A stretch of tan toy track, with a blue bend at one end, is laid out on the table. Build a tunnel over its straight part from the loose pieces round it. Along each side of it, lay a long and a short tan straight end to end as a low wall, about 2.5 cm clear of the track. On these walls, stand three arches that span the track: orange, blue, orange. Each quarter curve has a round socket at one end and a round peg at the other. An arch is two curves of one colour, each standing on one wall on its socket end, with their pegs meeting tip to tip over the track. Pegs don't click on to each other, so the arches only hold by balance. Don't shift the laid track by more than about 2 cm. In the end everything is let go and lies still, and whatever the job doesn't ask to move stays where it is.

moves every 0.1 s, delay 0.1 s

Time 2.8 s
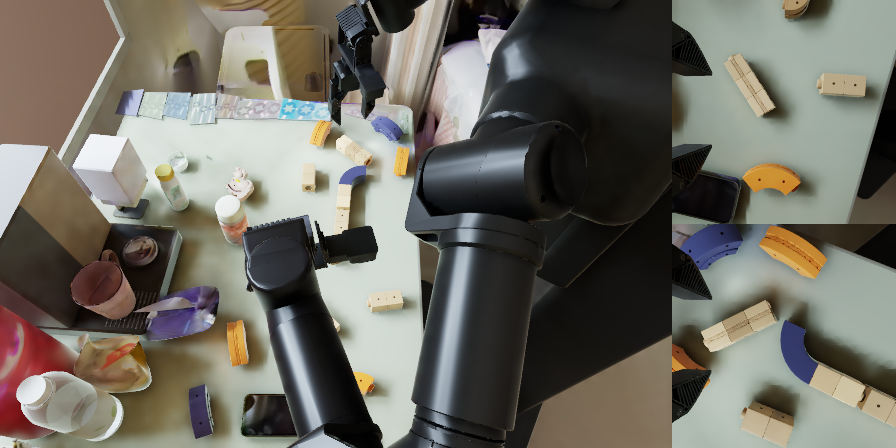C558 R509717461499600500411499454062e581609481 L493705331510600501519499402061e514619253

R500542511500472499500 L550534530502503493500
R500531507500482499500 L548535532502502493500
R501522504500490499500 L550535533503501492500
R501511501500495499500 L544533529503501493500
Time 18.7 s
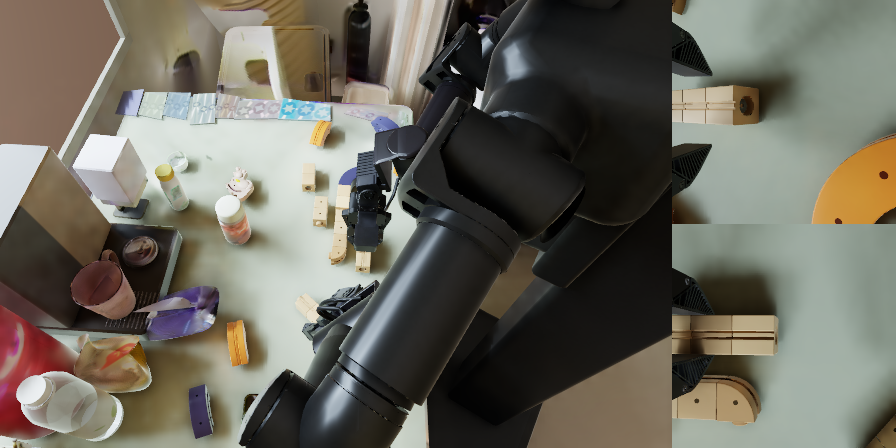C558 R517742387501600500400501509033e572651438 L490740339467589532430500429061e496618262

R500503499 L496506507501500500488
L498503505501500500488
R500500500500500500514 L499501503501500500465
R500500500500500500508 L499500503501500500471
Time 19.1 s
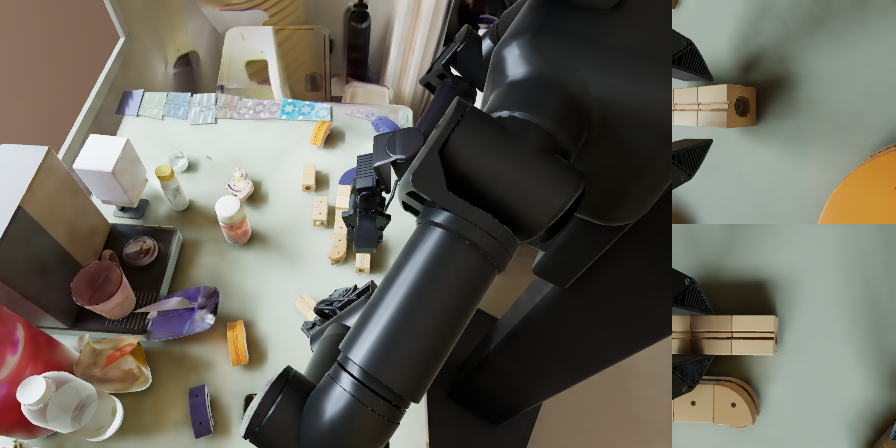C558 R517743387501600500400501509037e572651438 L489742340467589532430500429038e496620264

R500500500500500500505 L500499503500500500480
L500499503500500500491
L500499503501500500491
L500500502501500500490
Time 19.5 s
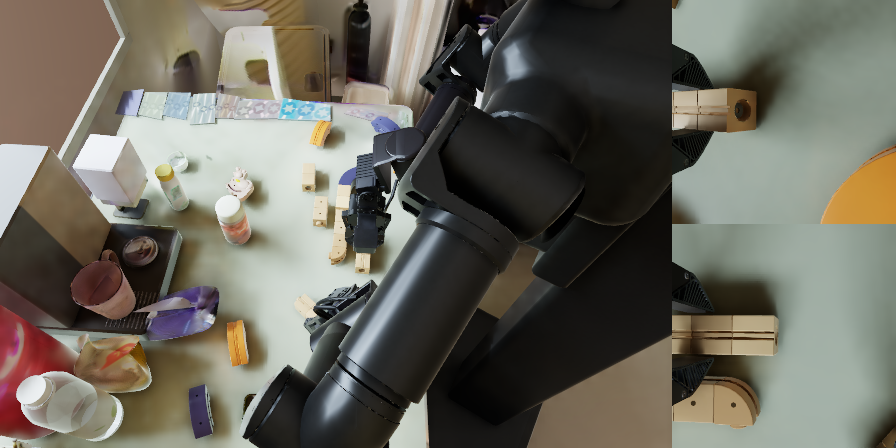C558 R517743387501600500400501509040e572651438 L489742341467589533430500429033e496620264

R500494500 L500492501
R500488500 L501484501
R500478501 L496472514499509499490
R501472502 L492465528497518499490
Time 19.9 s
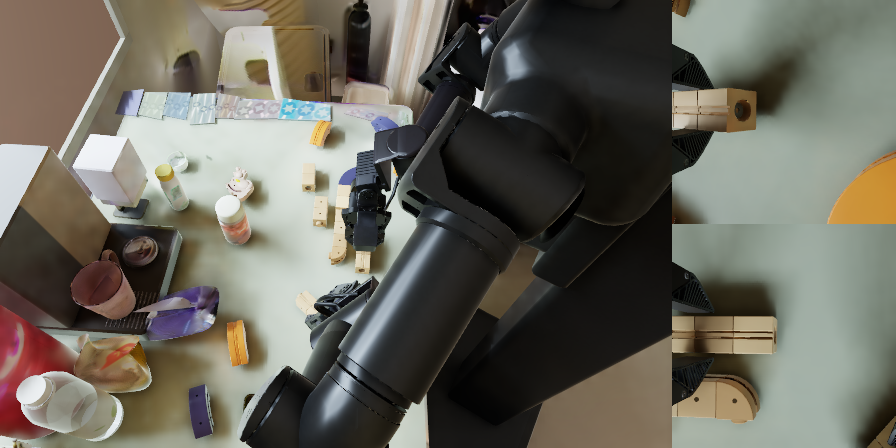C558 R517738386501600499400501510040e571650440 L491738342471590533426501433033e494618264

R491471514501499501522 L482469549499528500490
R482474527501499501522 L481479561501534500490
R470483545501499501516 L478488567503535502490
R462490554500498501506 L481493568505536502490
